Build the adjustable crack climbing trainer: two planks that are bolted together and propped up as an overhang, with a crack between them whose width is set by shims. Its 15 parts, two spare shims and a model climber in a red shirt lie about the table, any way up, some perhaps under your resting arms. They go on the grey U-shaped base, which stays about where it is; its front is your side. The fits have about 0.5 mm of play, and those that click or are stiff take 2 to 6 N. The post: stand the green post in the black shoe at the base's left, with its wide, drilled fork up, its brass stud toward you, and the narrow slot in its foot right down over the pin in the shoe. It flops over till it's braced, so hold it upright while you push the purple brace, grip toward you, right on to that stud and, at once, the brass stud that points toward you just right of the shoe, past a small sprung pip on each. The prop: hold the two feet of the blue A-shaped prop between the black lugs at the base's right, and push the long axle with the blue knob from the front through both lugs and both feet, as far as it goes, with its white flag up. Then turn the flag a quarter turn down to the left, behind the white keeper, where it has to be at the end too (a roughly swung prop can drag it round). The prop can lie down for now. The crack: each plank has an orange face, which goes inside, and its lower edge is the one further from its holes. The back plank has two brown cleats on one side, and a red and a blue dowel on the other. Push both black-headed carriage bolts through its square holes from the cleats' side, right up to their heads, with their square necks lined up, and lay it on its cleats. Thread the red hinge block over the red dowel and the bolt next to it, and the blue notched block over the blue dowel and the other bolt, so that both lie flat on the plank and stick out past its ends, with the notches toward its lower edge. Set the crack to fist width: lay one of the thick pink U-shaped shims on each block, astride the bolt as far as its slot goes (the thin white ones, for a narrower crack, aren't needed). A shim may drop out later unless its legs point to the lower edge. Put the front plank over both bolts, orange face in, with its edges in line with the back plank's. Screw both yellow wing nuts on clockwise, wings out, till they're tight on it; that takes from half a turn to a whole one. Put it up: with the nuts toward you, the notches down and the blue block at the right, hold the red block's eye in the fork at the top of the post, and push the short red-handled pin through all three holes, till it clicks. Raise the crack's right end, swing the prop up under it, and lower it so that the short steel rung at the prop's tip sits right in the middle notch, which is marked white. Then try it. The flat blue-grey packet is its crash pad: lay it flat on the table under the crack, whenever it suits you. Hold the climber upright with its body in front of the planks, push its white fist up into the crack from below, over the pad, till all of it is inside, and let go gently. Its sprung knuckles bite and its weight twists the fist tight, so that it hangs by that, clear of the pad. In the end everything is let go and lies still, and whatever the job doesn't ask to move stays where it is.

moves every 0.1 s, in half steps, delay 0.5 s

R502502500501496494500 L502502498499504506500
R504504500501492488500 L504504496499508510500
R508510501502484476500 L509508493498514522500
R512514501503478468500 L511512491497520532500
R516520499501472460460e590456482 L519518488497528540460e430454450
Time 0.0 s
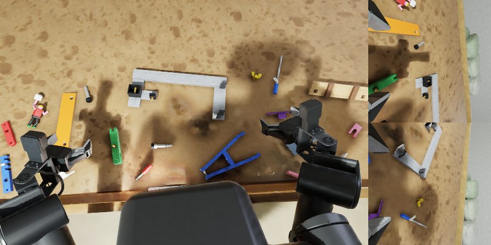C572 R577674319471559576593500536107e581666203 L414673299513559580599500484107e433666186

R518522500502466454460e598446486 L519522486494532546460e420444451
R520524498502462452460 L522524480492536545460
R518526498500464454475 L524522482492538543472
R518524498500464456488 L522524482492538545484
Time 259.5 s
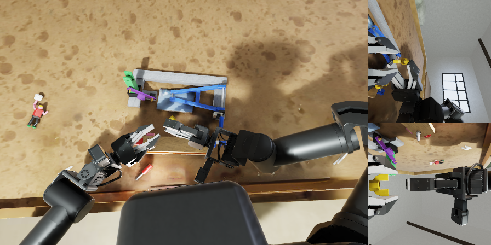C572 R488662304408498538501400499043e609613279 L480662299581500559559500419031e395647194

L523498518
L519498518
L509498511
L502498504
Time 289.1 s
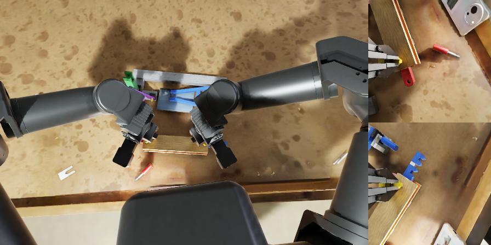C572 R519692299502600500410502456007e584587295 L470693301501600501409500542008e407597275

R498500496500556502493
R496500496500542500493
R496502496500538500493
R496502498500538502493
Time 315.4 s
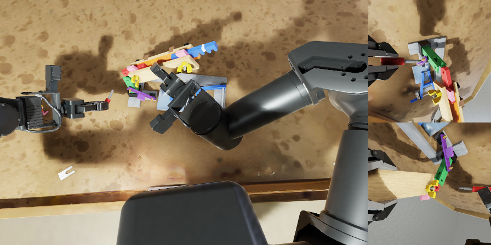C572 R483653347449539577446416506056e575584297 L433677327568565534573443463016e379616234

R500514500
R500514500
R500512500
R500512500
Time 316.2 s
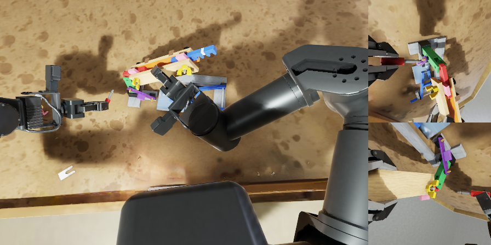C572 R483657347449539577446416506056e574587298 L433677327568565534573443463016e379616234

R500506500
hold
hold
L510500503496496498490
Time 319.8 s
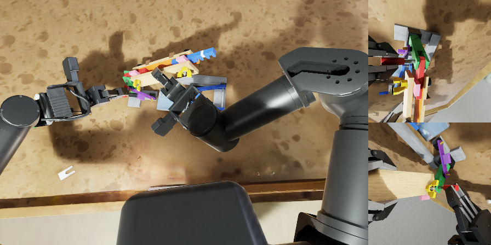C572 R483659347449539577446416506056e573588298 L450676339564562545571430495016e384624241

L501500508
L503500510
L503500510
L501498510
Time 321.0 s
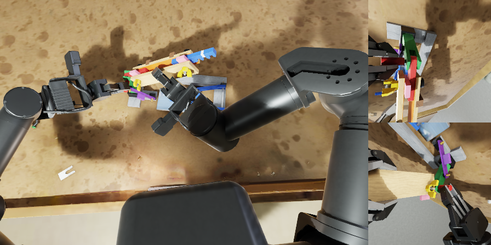C572 R483659347449539577446416506056e573588298 L450676344565562544571430495016e387625246

hold
hold
L500498504
L497498506
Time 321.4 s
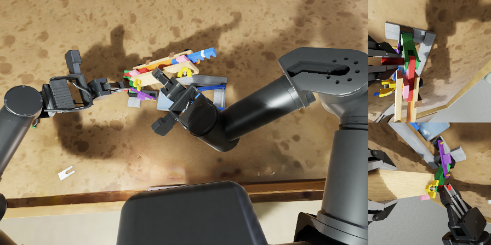C572 R483659347449539577446416506056e573588298 L450676345565562545571430495016e388625247

L499498508
L499498510
L500500500
L500500500500500500490
hold
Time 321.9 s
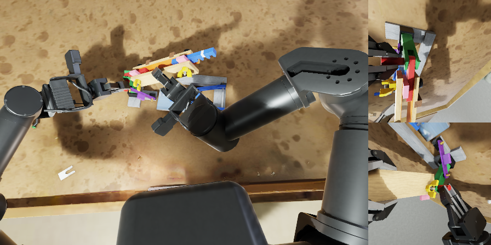C572 R483659347449539577446416506056e573588298 L450676345565562544571430495016e388625247

hold
hold
hold
hold
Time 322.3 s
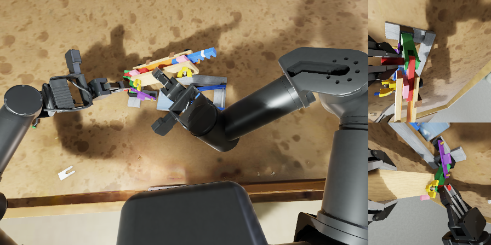C572 R483659347449539577446416506056e573588298 L450676345565562544571430495016e388625247

hold
L500500502500500500514
L500500502500500500512
L500500500500500500509
R502498504
R502498504
R502500504
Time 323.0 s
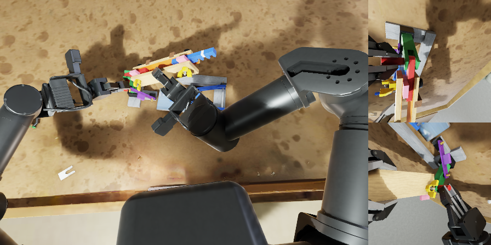C572 R483659347449539577446416506056e573588298 L450676345565562544571430495016e388625247

R502500504
R504500502
R502498502
R502498502
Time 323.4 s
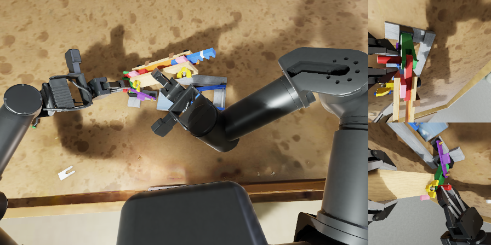C572 R483659346449539576446416506056e573588298 L450676345565562544571430495026e388625247

R504500504
R504500502
hold
R502500502
R504500504
R504500504
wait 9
L492492495
L483484488
L470472481
L460462476
L459468468500494496500
L463476461501490492500
L463492441502484482540
L464500429500478476540
L460512410497472468536
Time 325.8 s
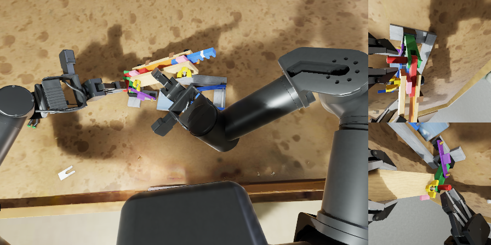C572 R483659347449539577446416506056e573588298 L446672341565562543570429495026e384622242

L462512400497468460517
L474518409495470459507
L490520425494472457500
L514514457494476453500
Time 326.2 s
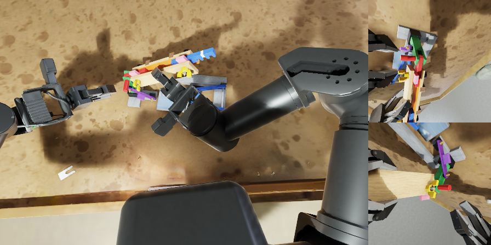C572 R483659347449539577446416506056e573588298 L439666332568552552560420501057e377615228

L532512479496478451500
L559506511500482450500
L579506533501484448500
L586500552502488450500
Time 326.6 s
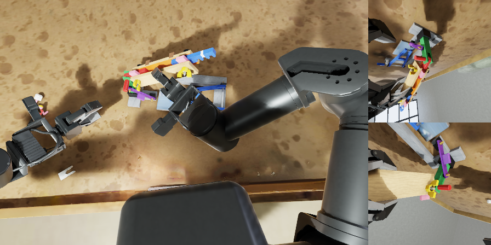C572 R483659347449539577446416506056e573588298 L435665318568531567534406509073e373605213

L585500556502492456500e548624528
L572498554503492466500e550608524
L558500545500494472500
L545500538500496480500
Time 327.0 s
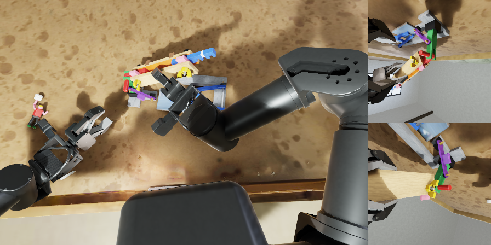C572 R483659347449539577446416506056e573588298 L444665318563504578491401512073e375614214

L539496536501498484500
L537498533503498484500
L537498531503498484500
L543498534501500484500
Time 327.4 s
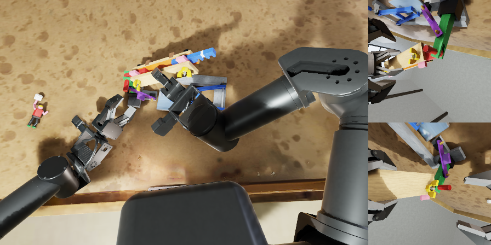C572 R483659347449539577446416506056e573588298 L459666328557488581466406510073e383634219

L545496538502500482500
L535496531503498486500e546540520
L526498522501498490500e537532511
L511500511501500494500
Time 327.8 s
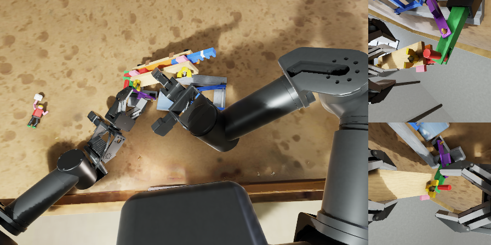C572 R483659347449539577446416506056e573588298 L465665334554481582457410508073e390643224

L504500502
hold
hold
hold
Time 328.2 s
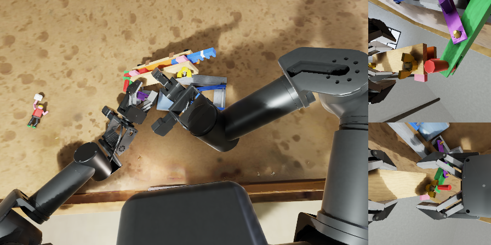C572 R483659347449539577446416506056e573588298 L473665340552474582448415506073e398650229

L505494512
L512490521
L516488525
L514490527498500500500
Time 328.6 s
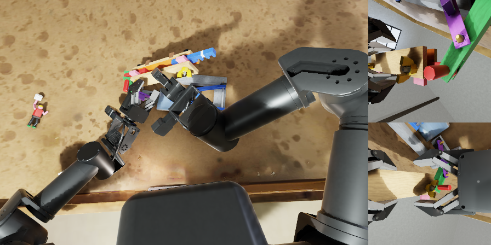C572 R483659347449539577446416506056e573588298 L474665341551473582446416506073e400652230

L514492527
L514492523
L512494521
L511496517
L507498511
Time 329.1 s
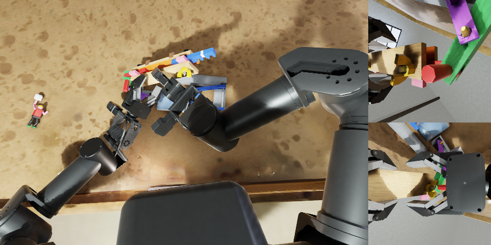C572 R483659347449539577446416506056e573588298 L477663345552474581446416507073e402652232

L504502504
L500504500500500500468
L500504500500500500468
L502502500498502500478
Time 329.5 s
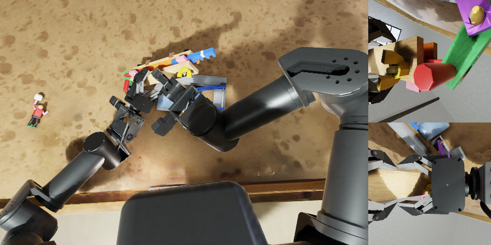C572 R483659347449539577446416506056e573588298 L479661350551473581446416506073e404653235

L500500500500500500486
L500500500500500500486e505506494
L500500500500500500486
hold
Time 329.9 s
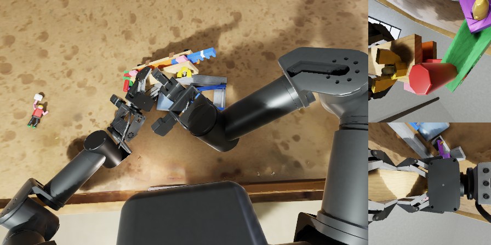C572 R483659347449539577446416506056e573588298 L479662350551473582446416507056e405653236

hold
hold
hold
R498500498500500500514
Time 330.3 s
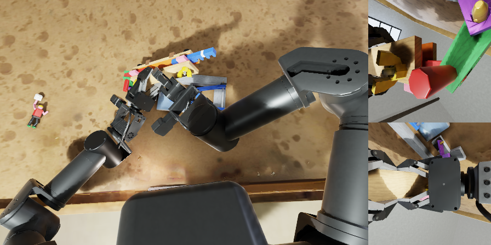C572 R483659347449539577446416506056e573588298 L479662350552474581446416507056e405653236

R498500498500500500514
R498500498500500500511
R498504496
R498506496
R498506496
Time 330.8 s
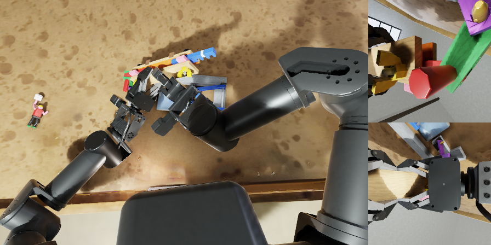C572 R483659347449539577446416506057e573588298 L479662350552474581446416507056e406654236

R498506496
R499506494
R499506494
R498506496
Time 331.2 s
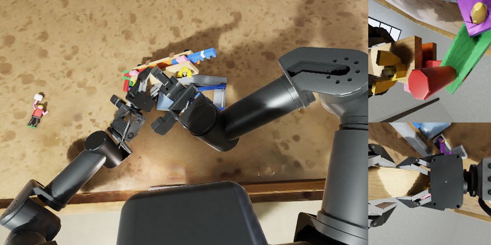C572 R483659347449538577446416506068e573588298 L479662350552474582446416507056e406654236

R498506496
R499506494
R498506496
R498506496
R498506496
R500506496
R500506496
R500504496
R500504496
R500504496
R500504496
R500504496
R500504498
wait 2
R507498489
R514492479
R525482468
R532476461
R538484455499500494465
R544492456497502488465
R547502462498502480476
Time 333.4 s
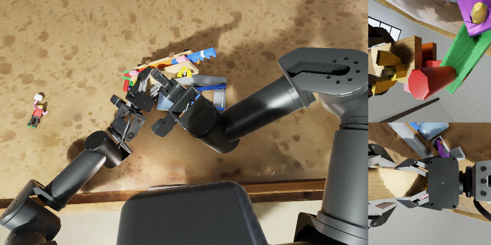C572 R483659345449539577446416506068e574588298 L479662350552474582446416507056e406654236

R549512466496502474493
R542524480495502469500
R535534493493500465500
R536552507490498457500
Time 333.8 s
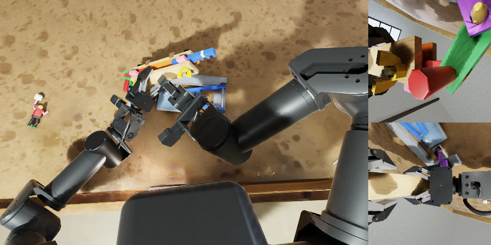C572 R490656337450541577443418507049e577584297 L479662350552474582446416507056e406654236

R539562517488498451500
R538568529486498449500
R535572535485496446500e436484494
R533572541484494448500e450506500
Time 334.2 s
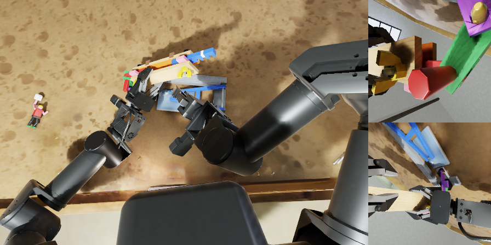C572 R500662330463555574426434512034e572575295 L479662350552474581446416507056e406654236

R533578539480494452500
R527570532481494460500
R521556530483492466500e481538510
R518544522486494473500e505542514
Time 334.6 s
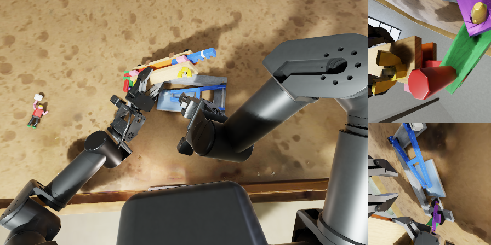C572 R507677334486574566407468516034e559568294 L479662350552474582446416507056e406654236

R519538518488500481500
R507526509491500489500
R501512510497498494500e519526510
R500506504e523520508
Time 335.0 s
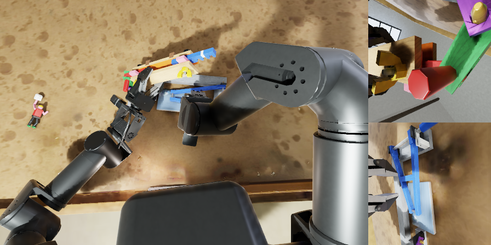C572 R513691340507584554401500512034e550571294 L479662350552474581446416507056e406654236

R500506500
hold
hold
hold
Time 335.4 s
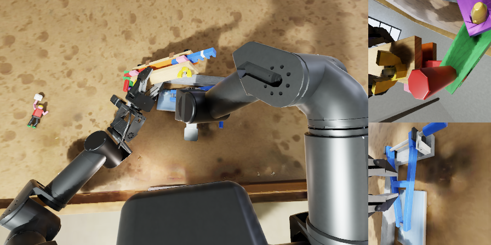C572 R515696342515586549401511511034e550577296 L479662350552474581446416507056e406654236

hold
hold
R503510506
R505520512
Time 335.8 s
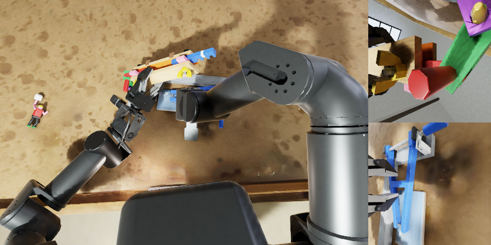C572 R515697342515586549401511511034e553579297 L479662350552474581446416507056e406654236

R507528515e527542510
R507530515500500502500e535548511
R507532511
R503526510
R501522510e520538504
R501520508e528542504
R504516502
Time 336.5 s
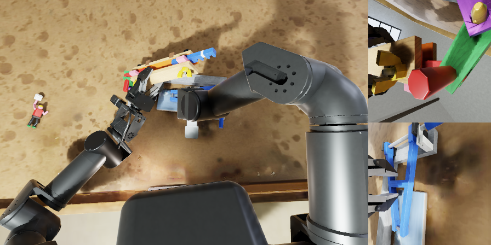C572 R516700345515586549401511510034e555584298 L479662350552474581446416507056e406654236

R500506498
R498500500500500500471
R500500500500500500471
R500500500500500500482
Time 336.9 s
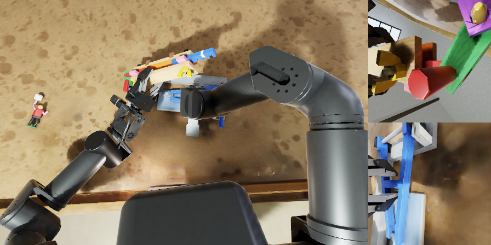C572 R517705348514586549401511510034e559590299 L479662350552474581446416507056e406654236

R498500500500500500490
R498500500500500500490
R498500498500500500490
R498500498
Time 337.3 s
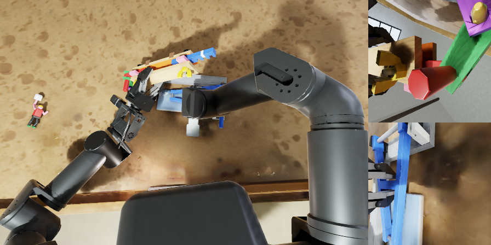C572 R517706348514586549401510511020e561593299 L479662350552474581446416507056e406654236

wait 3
R498494500501500506508
R498490500503500512500
R498484500502500520500
R498478500502500524500e571504494
R500476500502500526500e577506493
R502478498502500528500
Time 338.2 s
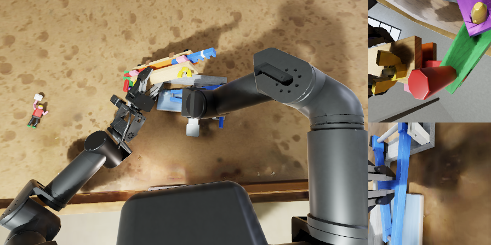C572 R517706348514586549401510511016e562593299 L479662350552474581446416507056e406654236

R502478498504500528500
R504476498504500526500
R506476499502500526500
R506476501502500526500
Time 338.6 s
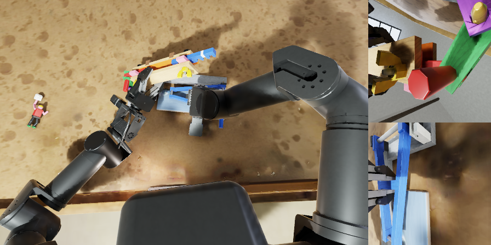C572 R517703348502586551401495511016e571593298 L479662350552474581446416507056e406654236

R508476499504500526500
R508476499504500526500
R510476499502502526500
R512478499502502526500
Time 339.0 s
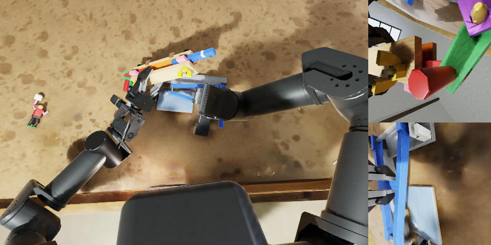C572 R517698348482583553404473510016e585593295 L479662350552474581446416507056e406654236

R512478499504500526500
R514480499504500526500
R514480497502500526500
R516482497502500526500
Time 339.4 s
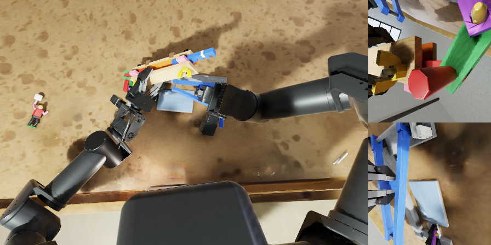C572 R519693348467577554411455510016e595593291 L479662350552474581446416507056e406654236

R516482497504500526500
R516482497504500526500
R518484498502500526500
R518484500502502526500
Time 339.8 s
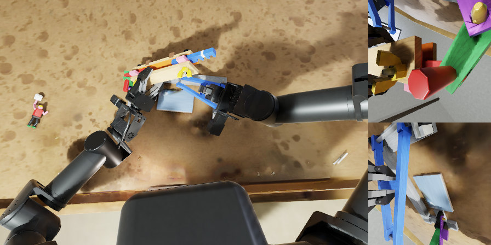C572 R521689348455569556420441509016e604595286 L479662350552474581446416507056e406654236

R520486498502502524500
R520486498504500524500
R522488498504500526500
R522488498502500526500
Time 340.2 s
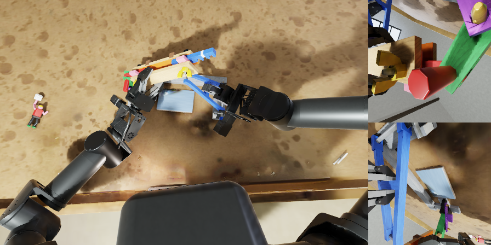C572 R524685347441557557435424507016e612597280 L479662350552474581446416507056e406654236

R522490498502500526500
R522492498502500526500
R518494498502500518500
R514496499501502512500
